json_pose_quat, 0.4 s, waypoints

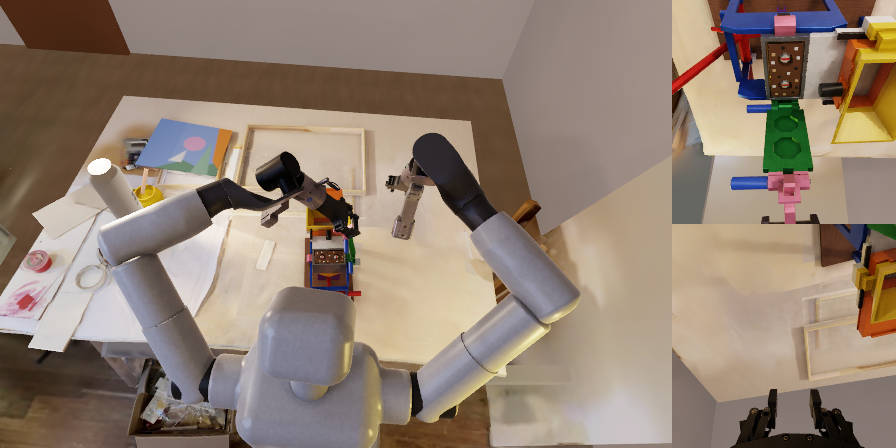R 492 -182 338, 45 7 -89, 11 99 13, 31. L 385 -65 321, 7 -64 -76, 100 9 1, 40. Camera -195 -36 1152, 57 1 -82, 6 -100 3
{"right": {"position": [0.492, -0.182, 0.338], "rotation": [0.228, 0.067, 0.970, 0.052], "gripper": 0.031}, "left": {"position": [0.385, -0.065, 0.321], "rotation": [0.256, 0.633, 0.694, -0.228], "gripper": 0.040}}

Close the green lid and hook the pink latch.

{"right": {"gripper": 0.032}, "left": {"position": [0.378, 0.031, 0.289], "rotation": [0.257, 0.631, 0.696, -0.227], "gripper": 0.028}}
